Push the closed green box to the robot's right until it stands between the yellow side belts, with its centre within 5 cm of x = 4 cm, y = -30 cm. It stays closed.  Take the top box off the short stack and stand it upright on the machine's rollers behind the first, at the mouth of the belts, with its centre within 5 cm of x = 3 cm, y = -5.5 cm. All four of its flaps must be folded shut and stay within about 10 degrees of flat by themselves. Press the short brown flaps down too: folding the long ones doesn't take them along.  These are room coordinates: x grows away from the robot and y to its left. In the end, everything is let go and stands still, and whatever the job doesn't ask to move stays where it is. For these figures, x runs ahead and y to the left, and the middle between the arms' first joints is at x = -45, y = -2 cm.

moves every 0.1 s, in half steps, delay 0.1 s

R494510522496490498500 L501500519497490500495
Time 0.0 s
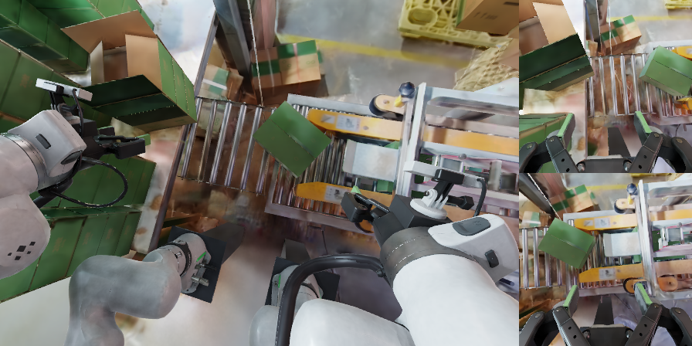C580 R548615251512588546597501474091e496570111 L412612287512587548597500477091e393570138

R486520545492482496500 L504500536492482499495
R479530570490472493500 L506498560489470498490
R477534591486464491500 L510494579486464498493
R481532590486466491500 L512494585486464498495
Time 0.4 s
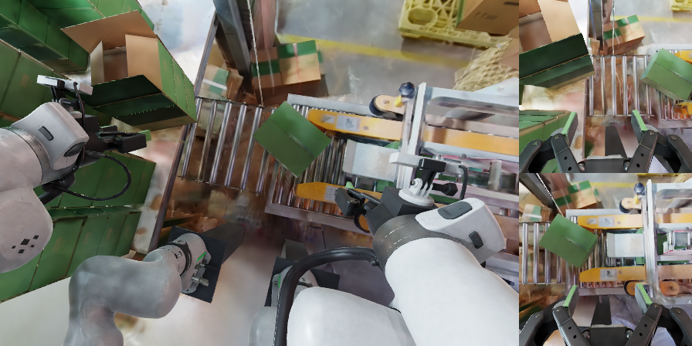C580 R545618256509589544598499482091e500566114 L412612290509588547599498484082e395567141

R485532595485464489495 L514494591483462497493
R487532598485464489495 L515494593485462496493
R489530594486466488495 L517494589485462496495
R488532597486464488500 L517494589485462496493
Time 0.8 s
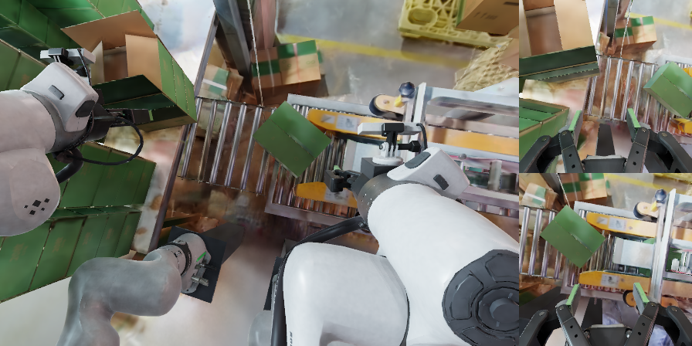C580 R541624267506592538600494499086e507556126 L413612300501591542600498502072e401556153

R488534600486462488500 L517494589484460494493
R489530594487464489500 L515494583484464494495
R490532596487464489500 L514494578484462494493
R490532599487464489500 L514492578483460497493
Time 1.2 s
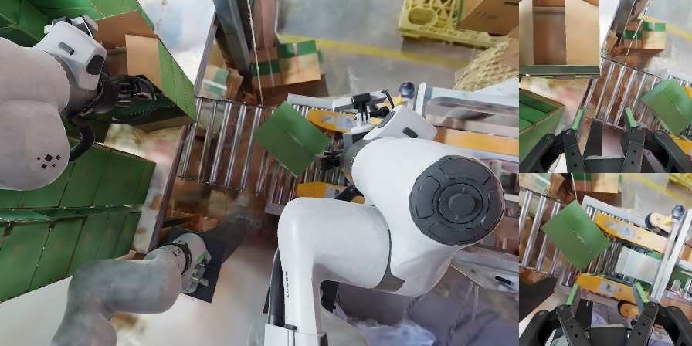C580 R537629279504595532598490517086e512548142 L415612311496593537598497519064e406549167

R490530596487466489500 L513492572486462498495
R490532599487464489495 L511492571487460499493
R489534601487462489495 L509492570488460501493
R490532596489464491500 L507492564490460503500
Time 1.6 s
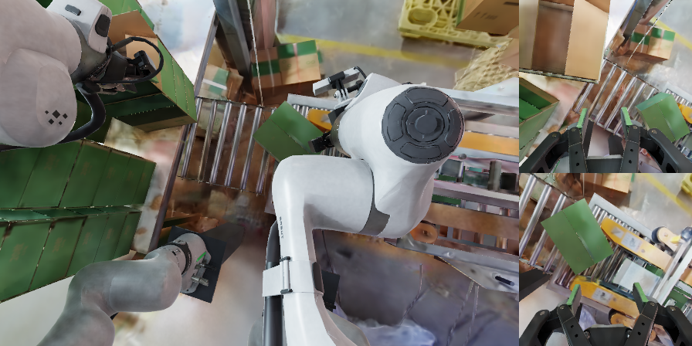C580 R533635290503596526593488534082e514544158 L416612320492595530593496537053e409545181

R487534598487464489500 L506490563491460504494
R484534598486464491500 L504490561492458506494
R483532593487466492500 L505490555494460505500
R482532592484466492500 L504490554496460505495
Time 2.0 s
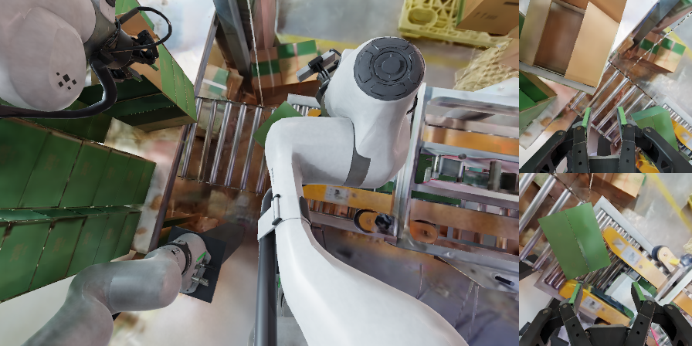C580 R531640303504598521585485551080e515544175 L417612327485596525584499554044e410544192

R481532593484464492500 L505492551497460507495
R480530588485466493500 L504490546499460508500
R478532592484464494495 L504490544501460509495
R475534595484464494495 L503490542501460509495
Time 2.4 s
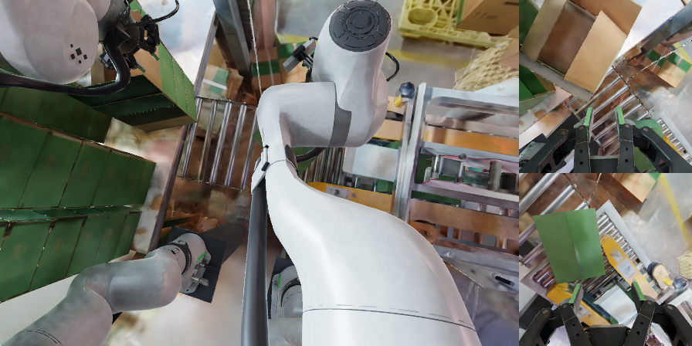C580 R528646315506599516574485565080e513546190 L418612333478595522573501568039e410544201

R474530590484466494500 L502490538503462510500
R473532593484466494500 L500490534505460511500
R472532594484464494500 L501490532507460513500
R475530592485466493500 L501490529505462511500
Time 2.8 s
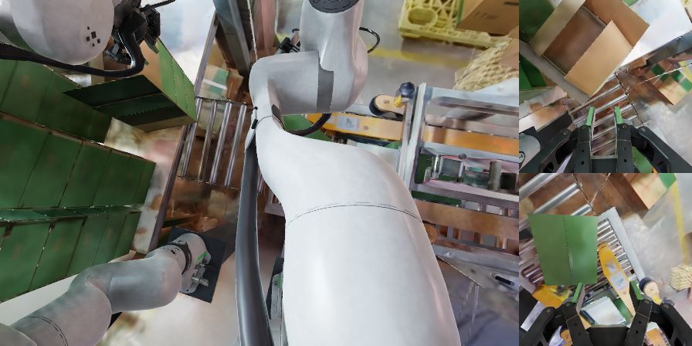C580 R524651326508599509561488578075e512552205 L418612338470594519560503580034e411544208

R476532594485464493500 L498492528507462513492
R476532596484464492500 L495492528507462513492
R479530591486464491500 L495492528507462513494
R482534594485464489495 L493494527508462514495
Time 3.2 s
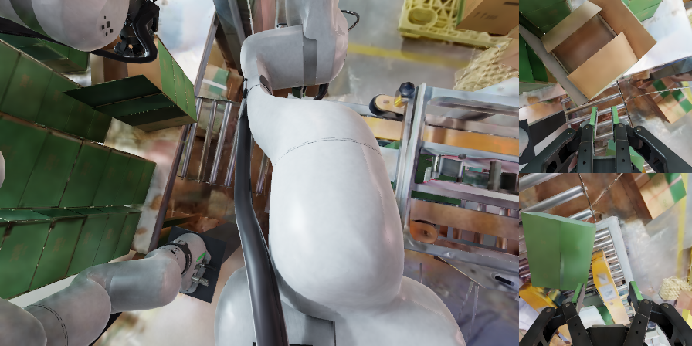C580 R520657338509599504547492588075e510560219 L417612340462591516545503589026e411545214

R483538593485464489495 L491494529508462514495
R483540593486466488500 L491494529508464514500
R490556581487472489500 L485496528506464515494
R493570569491476491500 L478498528506464515493
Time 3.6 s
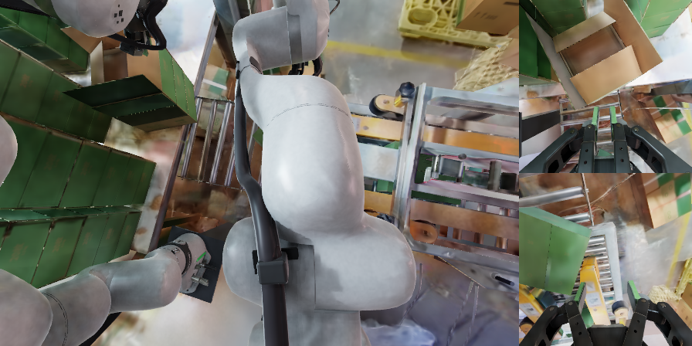C580 R516663349513599499531497595070e508572231 L414612343453588512529502596020e411547220

R496580557493480493500 L472498530507464517495
R499570540495486494500 L458502530506464518491
R501554526496490495500 L449504529504468516491
R503534518499494496500 L447504529503472515494
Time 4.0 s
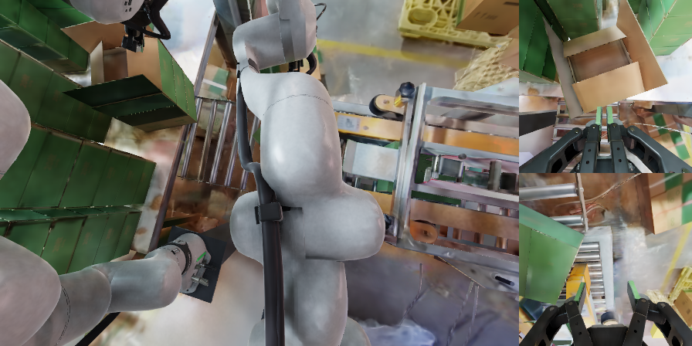C580 R515676355516599496524500597070e507584240 L408613346445583506513501599008e410549227

R505520514 L451502525502474513500
R504510512 L467498519503480510500
R504502512 L474496516503484510500
R502498513 L481494514503486510490
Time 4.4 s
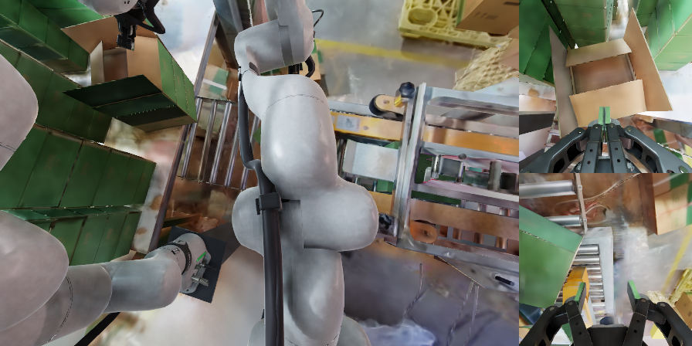C580 R515681356516599495523502597070e507588242 L400615349441580501503501600005e409552233

R503494515 L483492510503488510496
R503494515 L485492511503488508500
R502496513 L485492511503488508500
R504496512 L484492509503488508500
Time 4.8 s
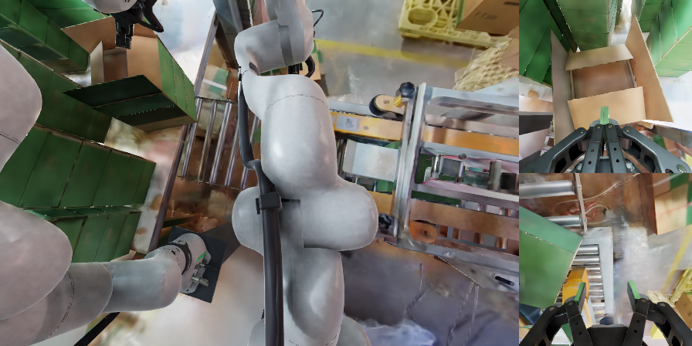C580 R515681356516599495523501597070e507588242 L397616349439579498499501600000e409553235

R503498510 L484494509501488509500
R502498506 L490494507502490506500
R501500504 L496492508502492506500
L500490507502494506500
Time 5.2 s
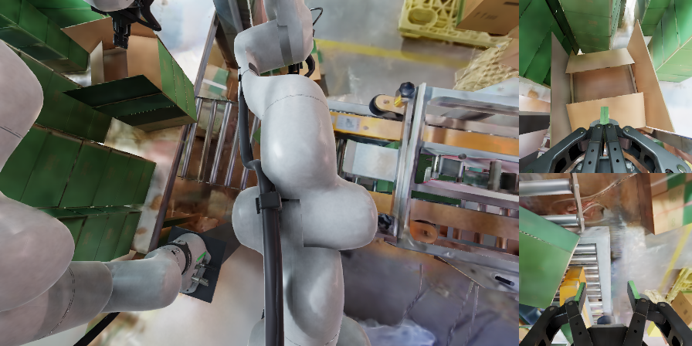C580 R515680357518598496522500598070e507588242 L395617350437578497496501600000e409554237

L502488506502496506500
L502488503502496506500
L502488503501496504500
L502492503
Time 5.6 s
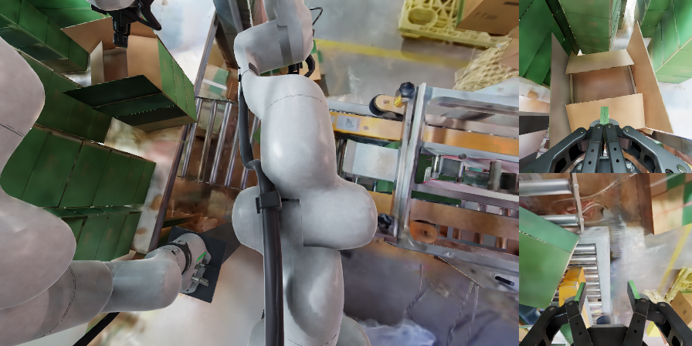C580 R515681357518598497521500598070e507588242 L395616350437577496495501600000e409554237

L501496504
hold
hold
hold
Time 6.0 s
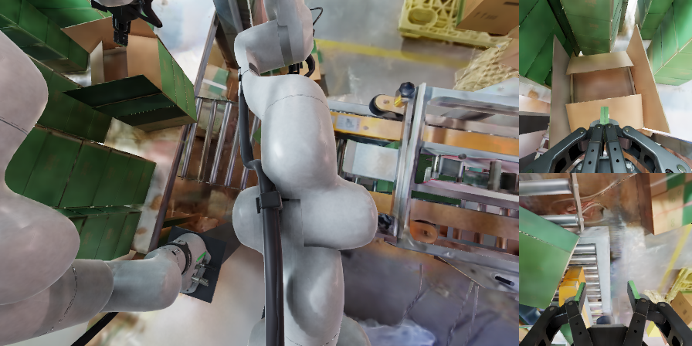C580 R515681357517598497521500598070e507588242 L395615351436576496494500600000e410555238

hold
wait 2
R500528497 L493526500
R500556493 L485552503
R500584490 L479576505
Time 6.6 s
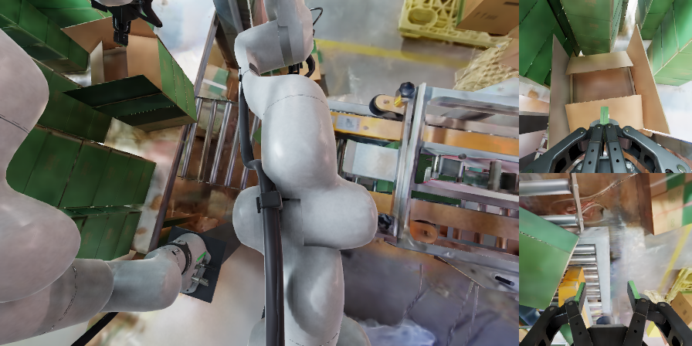C580 R515682358517598497521499598070e507589242 L395616351436576495493501600000e409555239

R498600484 L476590508
R499604481 L476594508
R500574483 L482568506506502498500
R498564470 L487564502506502498500
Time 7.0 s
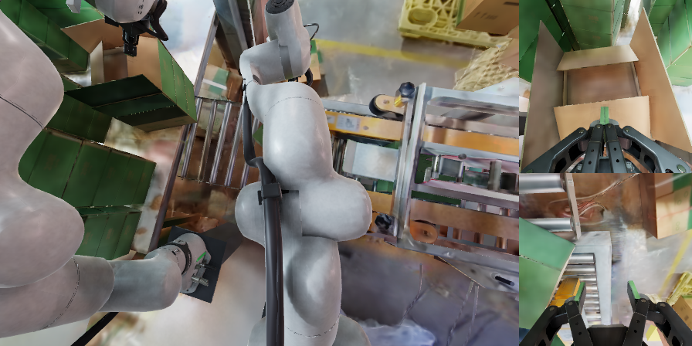C580 R515696357517598497520500598070e507593244 L392628352435576493492502600000e409556241

R494558457 L491562501506504498500
R486540439 L493566500506504498500
R480522424 L493570500503504498500
R472500414 L493554500
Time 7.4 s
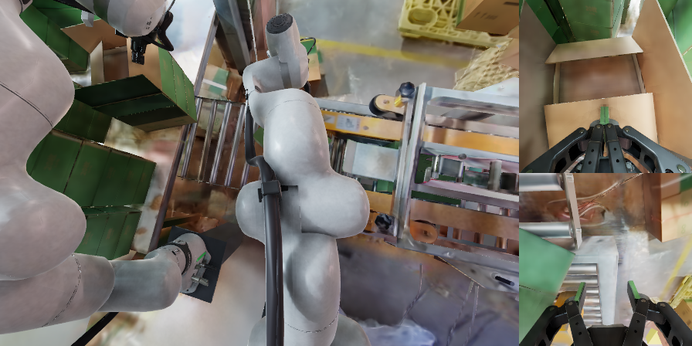C580 R514706354517599498519499598070e507594244 L391636352435576494492501600000e408557243

R465492400497506500500 L494536499
R463496394496506498500 L483494500505504496500
R461498385494506499500 L473468497505502496500
R463504386493506500500 L456444497505504496500
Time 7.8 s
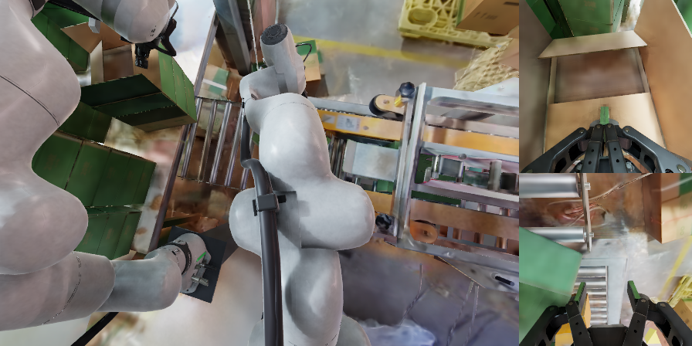C580 R510705349517599500518497598070e506587241 L390639352435575494492501600000e408558243

R465508390492508499500 L448424496504504495500
R470512393492508499500 L442416495502506496500
R479512409492508499500 L429434490499506496500
R488512422492508499500 L419456484498506494500
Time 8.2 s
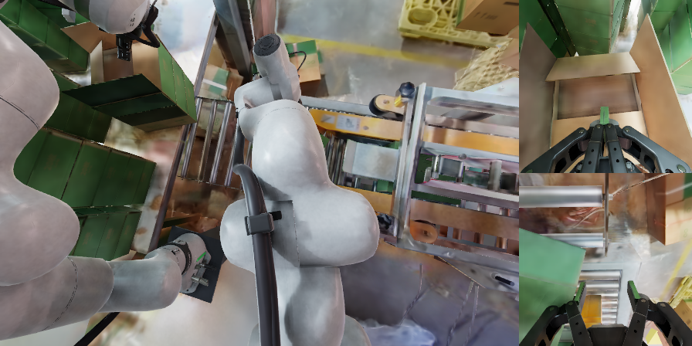C580 R506704342516599500518497598070e504581238 L382629353434575495491498600000e407556240

R495512435492508499500 L411476483496506495500
R497490445493508497500 L408498485498506494500
R494468450493508497500 L409514487498508494500
R493456453493508497500 L421520486500508493500
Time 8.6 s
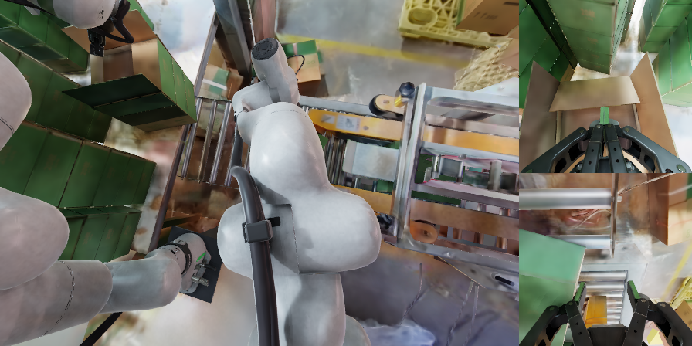C580 R505704339516599500518497598070e504579236 L368624352434575494490499599000e404554238

R479432451493508497500 L448534486501508494500
R467416445493508497500 L472542488501508494500
R460408440493508497500 L489548488499510496500
R445424424493508497500 L499550491499510496500
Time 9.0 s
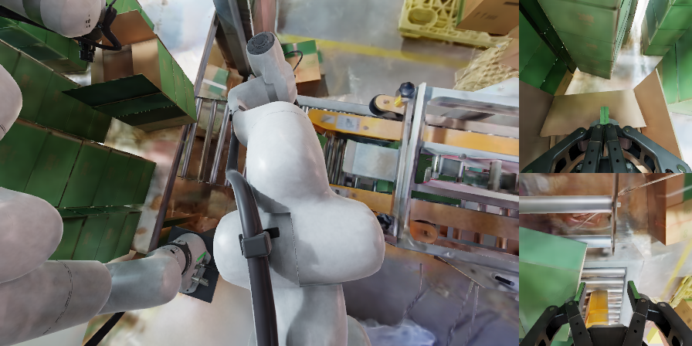C580 R502696338516599500518497598070e503575233 L360628351435576493490500599000e402554238

R439444411493506497500 L500550493502508496500
R435462404493506497500 L499552496503506498500
R460478418495508496500 L498540497503504498500
R462480416495508496500 L499540498503504498500
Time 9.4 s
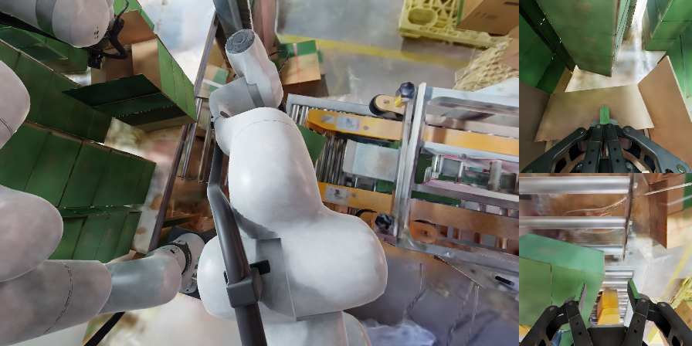C580 R491689332516599499518498598070e501569228 L360634350435576494492501600000e402554238

R459478416496508495500 L500542500505504496500
R450474410498508497500 L500546500505504496500
R463476425498508497500 L499538498505504496500
R461476425498508497500 L499528498
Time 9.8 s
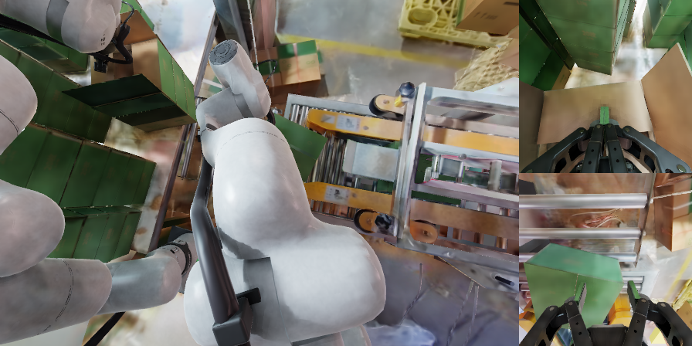C580 R482687324516599498518500598070e499565223 L360639350435576494492502600000e401555239

R460476423499508496500 L499518498
R453476418499508496500 L499516498
R452476416499506496500 L507490500503502498514
R454476419498506497500 L513464501503502498505
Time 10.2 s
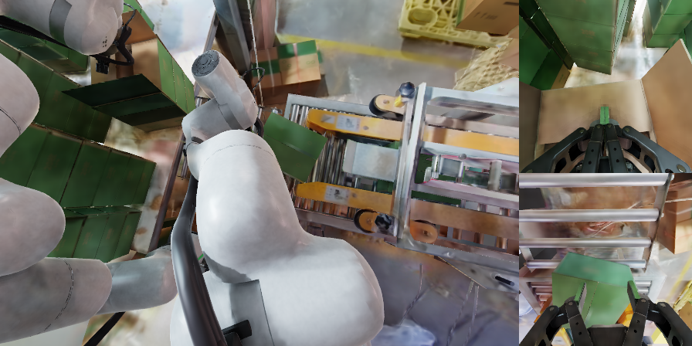C580 R473685317516599497518500598070e497562219 L360639351435576494492501600002e401555239

R479480436498506497500 L521436502503502498510
R501484453499508496500 L531410505
R514488465499508496500 L535396504500502497506
R519490472499508496500 L541394510498502497525
